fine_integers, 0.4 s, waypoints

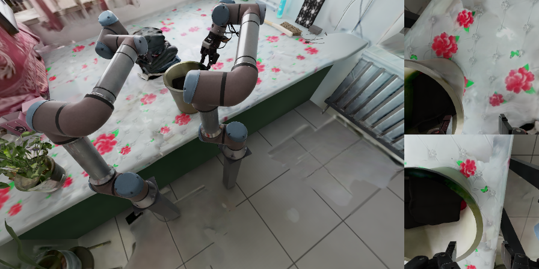R 393 -325 394, -2 46 -89, -100 -6 -2, 62. L 579 -24 397, 12 -28 -95, 65 75 -13, 64. Camera -400 35 1016, 51 -18 -84, -45 -89 -8
39287,-32514,39383,-20154,18875,4799,6237,57921,-2442,39685,9967,27330,-3274,6362

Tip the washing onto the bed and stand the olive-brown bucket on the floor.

39663,-31309,38270,-23654,11633,7325,6260,64198,-16605,37800,12965,25710,-4586,6321
